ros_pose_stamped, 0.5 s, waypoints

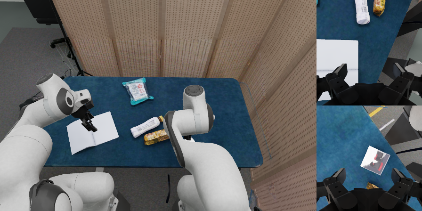R 298 -221 246, -2 -16 -99, -82 57 -8, 85. L 314 285 270, -4 -30 -95, -88 -44 18, 85. Camera -140 -45 1110, 57 1 -82, 3 -100 1
right_pose: {position: {x: 0.2978, y: -0.2208, z: 0.2458}, orientation: {x: 0.461, y: -0.884, z: 0.066, w: 0.044}}
right_gripper: {position: 0.0850}
left_pose: {position: {x: 0.3140, y: 0.2850, z: 0.2700}, orientation: {x: 0.845, y: -0.511, z: 0.061, w: 0.143}}
left_gripper: {position: 0.0849}

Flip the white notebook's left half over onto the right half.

right_pose: {position: {x: 0.2780, y: -0.2118, z: 0.1423}, orientation: {x: 0.260, y: -0.957, z: 0.114, w: 0.059}}
left_pose: {position: {x: 0.2960, y: 0.3156, z: 0.2206}, orientation: {x: 0.923, y: -0.216, z: 0.111, w: 0.300}}
